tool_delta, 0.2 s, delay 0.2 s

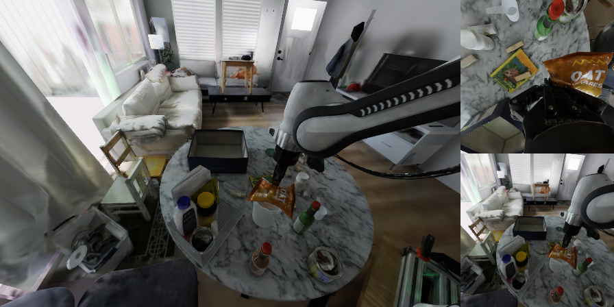R 184 424 353, -5 99 -10, -48 -11 -87, 4. Camera 601, 3 63 78, 100 -5 0

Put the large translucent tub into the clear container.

R502513387502496540496
